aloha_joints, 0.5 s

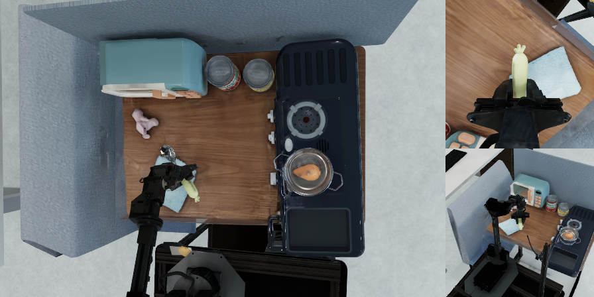R joints 9 1 30 1 58 -30, 265 44 55, -1 0 -100, -62 79 0, 20. Camera 365 -228 892, -3 21 -98, 6 -97 -22
[0.155, 0.015, 0.528, 0.023, 1.010, -0.530, 0.40]

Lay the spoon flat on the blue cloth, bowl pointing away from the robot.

[0.277, -0.028, 0.557, 0.016, 1.008, -0.048, 0.04]
